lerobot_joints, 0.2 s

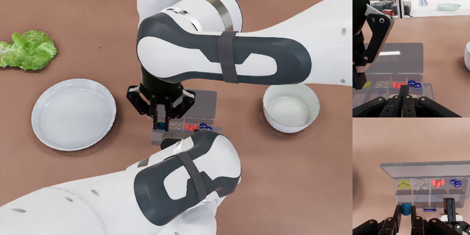R joints 33 63 27 -56 -12 108 56, 458 62 61, -24 4 -97, -6 -100 -2, 20. L joints -96 53 37 -106 80 152 -146, 447 -14 31, 87 -4 -50, -5 -100 0, 1. Camera -3 -6 854, 51 4 -86, 5 -100 -2
{"right_j1.pos": 32.6, "right_j2.pos": 63.2, "right_j3.pos": 26.9, "right_j4.pos": -56.1, "right_j5.pos": -11.5, "right_j6.pos": 107.9, "right_j7.pos": 55.7, "right_grip.pos": 22, "left_j1.pos": -95.7, "left_j2.pos": 52.6, "left_j3.pos": 36.6, "left_j4.pos": -106.4, "left_j5.pos": 80.3, "left_j6.pos": 152.0, "left_j7.pos": -146.4, "left_grip.pos": 2}

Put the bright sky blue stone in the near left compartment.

{"right_j1.pos": 33.4, "right_j2.pos": 65.2, "right_j3.pos": 26.7, "right_j4.pos": -55.2, "right_j5.pos": -11.3, "right_j6.pos": 109.2, "right_j7.pos": 55.9, "right_grip.pos": 0, "left_j1.pos": -95.7, "left_j2.pos": 52.6, "left_j3.pos": 36.6, "left_j4.pos": -106.4, "left_j5.pos": 80.3, "left_j6.pos": 152.0, "left_j7.pos": -146.4, "left_grip.pos": 0}
